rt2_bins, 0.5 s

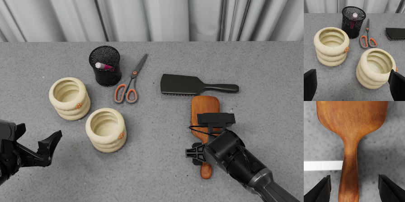R 275 -154 53, 24 0 -97, 1 -100 0, 55. L 267 249 221, 79 -31 -53, -28 -95 14, 82. Camera -1 -4 861, 48 1 -88, 0 -100 -1

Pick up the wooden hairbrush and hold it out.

0 132 131 114 128 128 120 113 128 128 128 128 128 128 49
